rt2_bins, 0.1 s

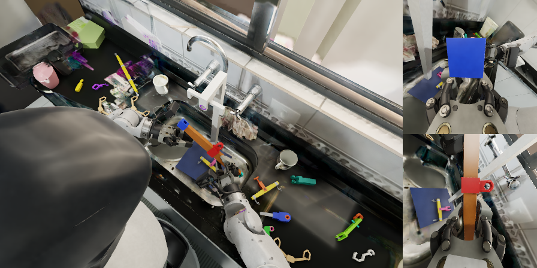R 426 -51 136, 61 77 -18, 63 -34 70, 30. L 399 77 175, 42 -89 -16, -75 -44 50, 31. Camera 149 -174 931, 35 28 -89, 62 -78 0

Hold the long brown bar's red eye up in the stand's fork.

0 128 128 128 128 128 128 255 128 126 129 126 126 127 192
